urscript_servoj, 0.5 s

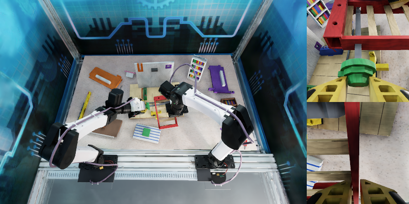R joints 43 94 75 -69 2 34, 221 -104 123, 5 -1 -100, 17 -99 1, 6. L joints -26 77 33 8 38 44, 265 61 131, 30 -83 -47, -94 -17 -30, 21. Camera -152 -7 942, 48 2 -88, 0 -100 -2
servoj([0.7555, 1.6439, 1.3136, -1.2103, 0.0378, 0.6010]) # right
rq_move(239) # right
servoj([-0.4510, 1.3378, 0.5704, 0.1351, 0.6575, 0.7750]) # left
rq_move(197) # left

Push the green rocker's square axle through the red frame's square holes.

rq_move(255) # right
servoj([-0.4689, 1.3496, 0.5721, 0.1598, 0.6460, 0.7545]) # left
rq_move(255) # left
